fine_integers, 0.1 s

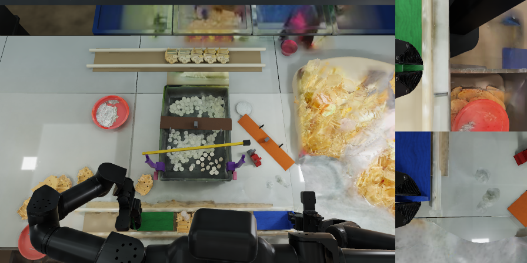R 153 -366 103, 26 0 -97, 0 -100 0, 8. L 111 329 102, -50 -1 -86, -1 100 -1, 8. Camera 74 59 1389, 35 0 -94, 0 -100 0
15295,-36571,10343,-31153,-66,-4046,825,11138,32856,10219,57,-26137,114,825

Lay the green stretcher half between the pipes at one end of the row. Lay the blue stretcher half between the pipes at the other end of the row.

15337,-36656,8884,-31167,-73,-3974,0,10958,32866,8868,65,-26122,100,0
